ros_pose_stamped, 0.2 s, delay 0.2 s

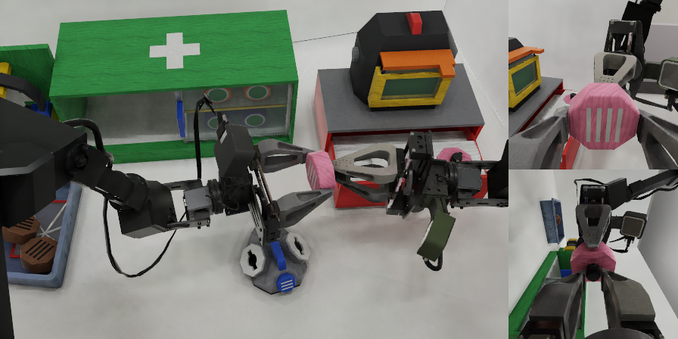R 293 -83 212, 16 99 2, 1 -2 100, 17. L 288 -52 210, 19 -98 -3, -98 -19 0, 56. Camera -104 59 826, 55 -4 -83, -7 -100 0
right_pose: {position: {x: 0.2927, y: -0.0827, z: 0.2124}, orientation: {x: 0.062, y: 0.697, z: 0.712, w: 0.053}}
right_gripper: {position: 0.0173}
left_pose: {position: {x: 0.2876, y: -0.0521, z: 0.2104}, orientation: {x: 0.556, y: -0.456, z: 0.535, w: 0.443}}
left_gripper: {position: 0.0555}

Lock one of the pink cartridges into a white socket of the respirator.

right_pose: {position: {x: 0.2922, y: -0.0828, z: 0.2122}, orientation: {x: 0.061, y: 0.697, z: 0.712, w: 0.052}}
right_gripper: {position: 0.0303}
left_pose: {position: {x: 0.2876, y: -0.0521, z: 0.2113}, orientation: {x: 0.553, y: -0.458, z: 0.538, w: 0.441}}
left_gripper: {position: 0.0146}
